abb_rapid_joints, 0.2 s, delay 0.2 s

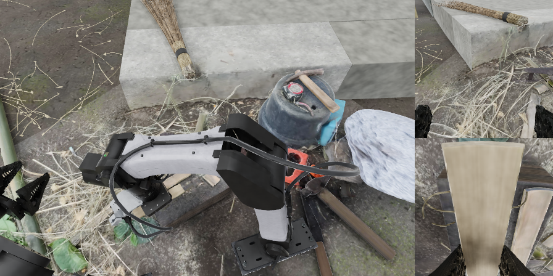R joints 58 105 80 -72 9 -47, 183 36 137, 6 -19 -98, 96 26 1, 28. L joints 50 89 56 -57 79 89, 289 293 249, 74 -65 -18, -66 -75 2, 80. Camera -100 7 795, 53 -18 -83, -32 -95 0
T_ROB_R: MoveAbsJ [58.4,105.2,80.0,-71.7,8.9,-47.1], vmax, fine, tool0;
T_ROB_R: g_MoveTo 27.7;
T_ROB_L: MoveAbsJ [49.6,89.0,56.0,-57.0,79.3,89.2], vmax, fine, tool0;
T_ROB_L: g_MoveTo 80.4;

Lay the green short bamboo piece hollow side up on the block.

T_ROB_R: MoveAbsJ [58.6,108.3,76.3,-68.5,10.7,-46.6], vmax, fine, tool0;
T_ROB_R: g_MoveTo 22.8;
T_ROB_L: MoveAbsJ [50.3,89.0,55.0,-57.3,80.1,88.0], vmax, fine, tool0;
T_ROB_L: g_MoveTo 81.5;
